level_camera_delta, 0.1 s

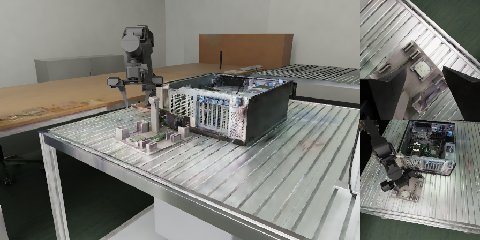R -148 224 887, 4 92 -40, -100 1 -7, 60. Camera 373, 0 30 95, 100 0 0

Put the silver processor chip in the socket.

R500541502501502500501
